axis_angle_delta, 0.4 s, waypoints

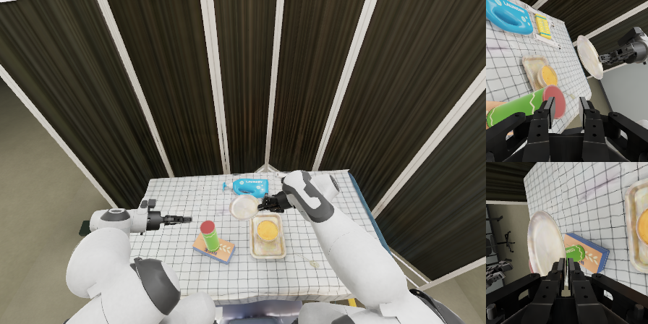R 417 -36 319, 13 73 -67, -14 -66 -74, 4. L 360 282 316, 22 -90 -39, -36 -44 82, 30. Camera -84 26 1127, 69 2 -72, 0 -100 -2

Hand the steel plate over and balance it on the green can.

right position: -3.2 6.4 0.0; rotation: 0.88 -0.31 0.36 3.6; gripper: 0.0
left position: -0.5 0.2 1.7; rotation: 0.24 0.94 0.24 16.3; gripper: 3.0
